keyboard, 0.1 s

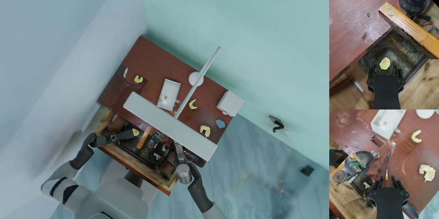R 69 1146 -115, -7 86 50, 97 -5 23, 31. L -209 1282 -77, 56 82 12, 21 1 -98, 62. Camera 1199, 0 100 6, 100 0 0

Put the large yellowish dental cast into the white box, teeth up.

R> d9 r1 w11 e2 x1 L> x1
